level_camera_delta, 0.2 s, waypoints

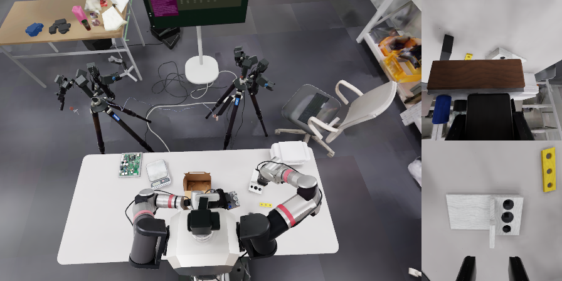R 310 1277 319, 0 100 0, -34 0 -94, 30. L 80 1209 186, 68 71 21, -30 0 95, 42. Camera 1442, -1 91 42, 100 1 0

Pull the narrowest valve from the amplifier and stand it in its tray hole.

R500500500 L547508507500495498458
